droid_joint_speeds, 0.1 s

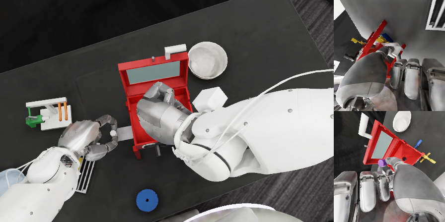R joints 131 -24 -41 120 -117 23 -21, 459 -25 301, 76 -30 -58, -43 -90 -10, 18, tips -49 -82 195, -44 -104 195, -24 -75 100, -4 -78 94, 14 -85 84. L joints 90 -46 -43 87 -63 -19 11, 485 103 75, -5 -62 -78, 99 -12 3, 13, tips -42 86 193, -43 108 194, -22 76 100, -2 78 94, 15 87 84. Camera 225 53 964, 29 -11 -95, -37 -93 0

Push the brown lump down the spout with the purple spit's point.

[-0.02, 0.01, -0.01, -0.01, 0.00, 0.00, -0.01, 1.00, 0.000, 0.000, 0.000, 0.000, 0.000, 0.000, 0.000, 0.000, 0.000, 0.000, 0.000, 0.000, 0.000, 0.000, 0.000, 0.00, 0.00, 0.00, 0.00, 0.00, 0.00, 0.00, 0.89, 0.000, 0.000, 0.000, 0.000, 0.000, 0.000, 0.000, 0.000, 0.000, 0.000, 0.000, 0.000, 0.000, 0.000, 0.000]
